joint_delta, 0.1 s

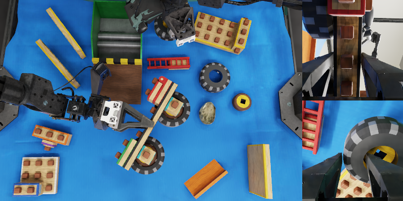R joints -25 26 -6 0 73 -46, 196 -60 84, -2 -4 -100, 94 35 -3, 25. L joints -7 15 51 2 -64 -91, -69 12 138, -16 -99 -4, -1 -4 100, 31. Camera -134 11 681, 21 -2 -98, 1 -100 2

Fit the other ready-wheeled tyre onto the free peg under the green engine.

R503461416502608499487 L502492496507488496487
